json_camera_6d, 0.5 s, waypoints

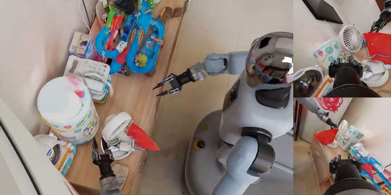R 44 -26 1710, -88 42 20, -46 -85 -24, 34. L -211 182 1593, -28 -83 48, 79 9 61, 40. Camera 1959, 0 -42 -91
{"right": {"position": [0.044, -0.026, 1.710], "rotation": [-0.066, 0.307, -0.950, -0.464, -0.852, -0.243], "gripper": 0.034}, "left": {"position": [-0.211, 0.182, 1.593], "rotation": [0.552, -0.543, -0.632, 0.787, 0.089, 0.611], "gripper": 0.040}}

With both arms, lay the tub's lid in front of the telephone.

{"right": {"position": [-0.123, -0.040, 1.602], "rotation": [0.120, 0.734, -0.668, -0.385, -0.586, -0.713], "gripper": 0.034}, "left": {"position": [-0.251, 0.145, 1.504], "rotation": [0.770, -0.633, -0.081, 0.407, 0.389, 0.827], "gripper": 0.036}}
